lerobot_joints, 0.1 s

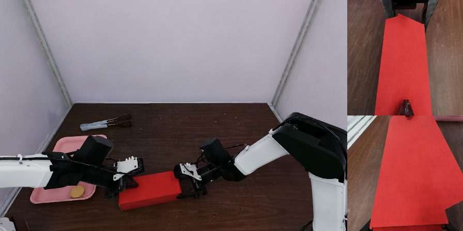R joints 46 114 48 22 -45 -37, 206 -18 26, -16 85 -50, 98 20 2, 62. L joints -45 75 33 -7 22 25, 183 124 84, 16 -69 -71, -98 -20 -2, 0. Camera -161 -2 665, 77 0 -64, 0 -100 0
{"right_j1.pos": 46.0, "right_j2.pos": 114.2, "right_j3.pos": 48.1, "right_j4.pos": 21.5, "right_j5.pos": -45.3, "right_j6.pos": -36.6, "right_grip.pos": 66, "left_j1.pos": -45.4, "left_j2.pos": 75.4, "left_j3.pos": 33.3, "left_j4.pos": -7.0, "left_j5.pos": 21.8, "left_j6.pos": 24.8, "left_grip.pos": 0}

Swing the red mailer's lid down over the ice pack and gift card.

{"right_j1.pos": 46.0, "right_j2.pos": 114.1, "right_j3.pos": 48.3, "right_j4.pos": 20.7, "right_j5.pos": -45.7, "right_j6.pos": -36.2, "right_grip.pos": 98, "left_j1.pos": -45.2, "left_j2.pos": 75.7, "left_j3.pos": 33.9, "left_j4.pos": -8.0, "left_j5.pos": 22.3, "left_j6.pos": 25.2, "left_grip.pos": 0}
